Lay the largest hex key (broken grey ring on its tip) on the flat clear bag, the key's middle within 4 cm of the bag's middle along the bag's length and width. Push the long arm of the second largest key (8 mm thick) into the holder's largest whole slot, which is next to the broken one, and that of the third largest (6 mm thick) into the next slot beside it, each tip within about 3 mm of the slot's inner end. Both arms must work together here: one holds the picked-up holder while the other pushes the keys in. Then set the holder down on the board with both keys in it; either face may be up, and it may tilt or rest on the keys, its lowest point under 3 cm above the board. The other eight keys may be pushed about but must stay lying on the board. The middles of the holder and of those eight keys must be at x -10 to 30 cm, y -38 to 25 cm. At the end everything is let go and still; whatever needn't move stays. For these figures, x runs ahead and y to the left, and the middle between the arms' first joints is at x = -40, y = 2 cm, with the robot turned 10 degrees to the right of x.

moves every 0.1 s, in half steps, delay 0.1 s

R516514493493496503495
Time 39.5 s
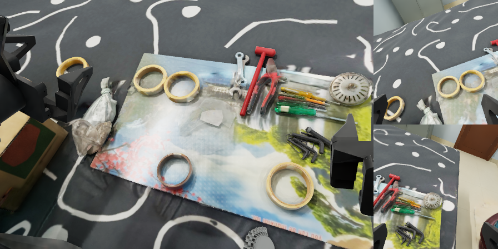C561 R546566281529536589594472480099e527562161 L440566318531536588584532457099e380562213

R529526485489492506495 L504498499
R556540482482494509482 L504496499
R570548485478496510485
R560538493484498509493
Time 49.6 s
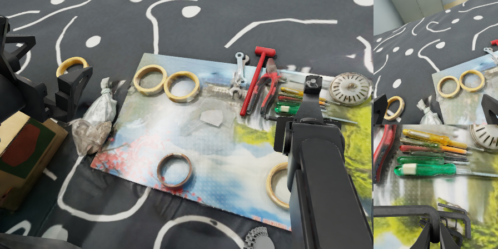C561 R539629308521583551597489477009e525555214 L440566318531536588584532457099e380562213

R420500511499464496491
R421498509499464494491
R420498511499464494491
R420500511499464496491e499492516
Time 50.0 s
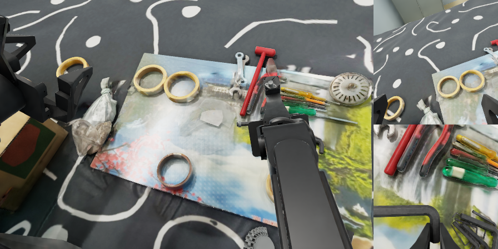C561 R525629310512583554599484503009e524555214 L440566318531536588584532457099e380562213

R420502511499466496491e500488522
R431500511499468496491
R463494515500482498491
R470500519500492498491
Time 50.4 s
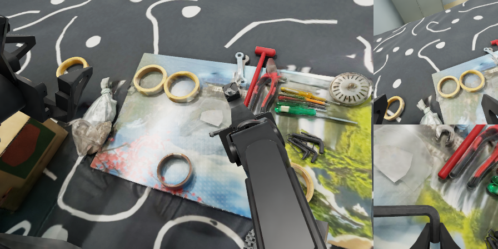C561 R511630311502584555595481526009e524554217 L440566318531536588584532457099e380562213

R466510516500494500491
R459512513
R468510510498496500491
R478512508
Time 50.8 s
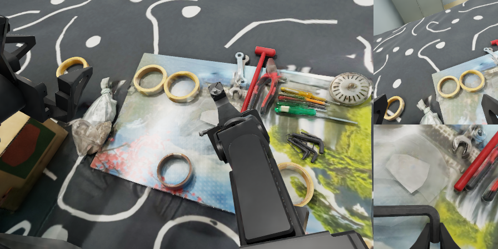C561 R505631313499584555593481530009e521552221 L440566318531536588584532457099e380562213

R486510508
R488510508
R486510508
R486508508
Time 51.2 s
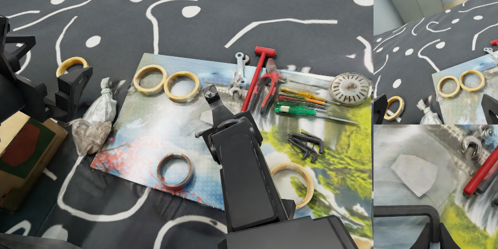C561 R503634314499584555593481531009e519550225 L440566318531536588584532457099e380562213

R491506506
R495508503
R497504504498500500514
R495500503498500500513
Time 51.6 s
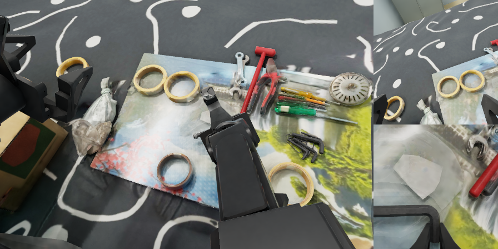C561 R502636314499584554593481531010e517549227 L440566318531536588584532457099e380562213

R495496507500500500511
R495496507
R495496505
R495496505
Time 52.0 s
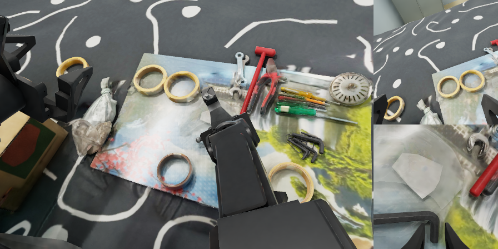C561 R502636314499584554593481531020e517548228 L440566318531536588584532457099e380562213

R495496505
R495498505
R495496505
R495498503
R495496505
R495498505
R495496505
R495496505
R495496505
R495496505
R495496505
R495496505
R493496505
R495496505
R495496505
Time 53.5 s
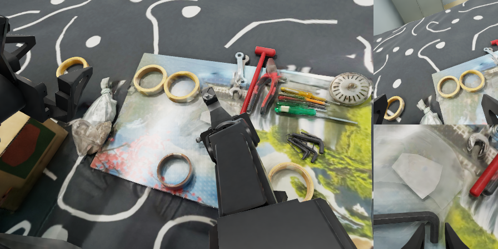C561 R502636314499584554593481531020e517548228 L440566318531536588584532457099e380562213

R497496504
R497496506
R497484504 L505508497498506502500
R497470504 L507514495495514503500
R516454503507506503500 L512526492491524506489
R548462485505514505500 L514534490488530508489
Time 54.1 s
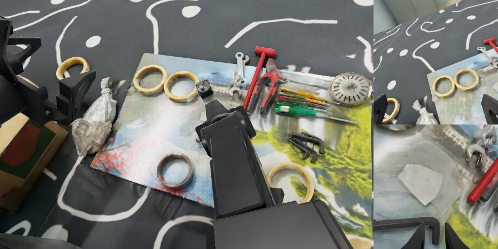C561 R500631316500584554593480531020e518550226 L442567316538538584581530450097e378561214

R574482473502524509500 L521542498488526510484
R584490477502526509500 L526544505490520510490
R579494480502526509500 L532544502488520508495
R580498476502528509500 L536554503486520512486
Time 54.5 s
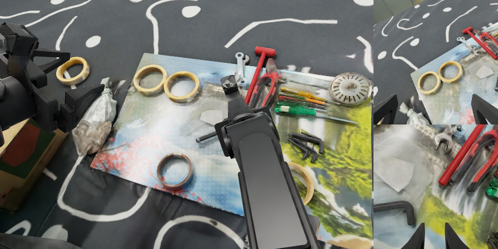C561 R512627312503583555597484518020e523554216 L448574314550547573569530434078e374558220

R581504470500528510500 L539560507485518513486
R581506469498528510500e533506467 L545562509486516512493
R557504478499518506500 L528542505491508506500
R557502480500514502500 L530544502488510508486
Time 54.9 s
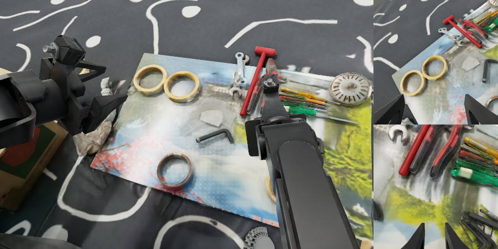C561 R526626309508583555600490501020e527555211 L455584315554556562558529424063e376558229

R563502477501522506500 L545554498486516510486
R579502470500528508500 L558558505484518509493
R562506471499518506500 L534538504491510506500
R556508474499516506496 L532542502489508506486
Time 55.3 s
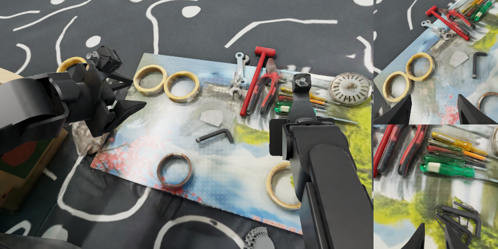C561 R536625306512583554599493488020e530555209 L463592315557564552548526416048e381557236

R560506475500522508496 L541554500486514510486
R577506470500526508500 L557564503484518511493
R560508473499518504500 L537536507491510506500
R537522478497512504500 L532542502490506508490
